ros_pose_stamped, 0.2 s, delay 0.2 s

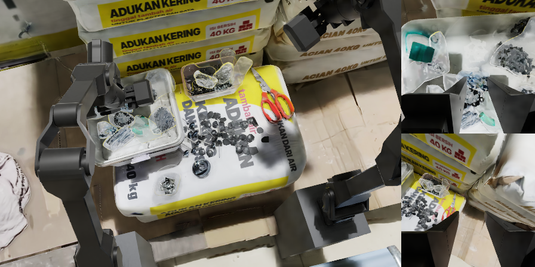R 350 -271 379, 52 0 -85, 37 -90 23, 39. L 395 165 78, 16 -17 -97, -7 -98 16, 26. Camera -86 79 1025, 35 -9 -93, -25 -97 0
right_pose: {position: {x: 0.3495, y: -0.2708, z: 0.3790}, orientation: {x: 0.937, y: 0.217, z: 0.266, w: 0.060}}
right_gripper: {position: 0.0393}
left_pose: {position: {x: 0.3953, y: 0.1651, z: 0.0783}, orientation: {x: 0.993, y: -0.030, z: 0.085, w: 0.082}}
left_gripper: {position: 0.0264}

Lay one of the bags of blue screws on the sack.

right_pose: {position: {x: 0.3495, y: -0.2707, z: 0.3791}, orientation: {x: 0.937, y: 0.217, z: 0.266, w: 0.060}}
right_gripper: {position: 0.0403}
left_pose: {position: {x: 0.3771, y: 0.1238, z: 0.1454}, orientation: {x: 0.982, y: -0.131, z: 0.100, w: 0.087}}
left_gripper: {position: 0.0200}
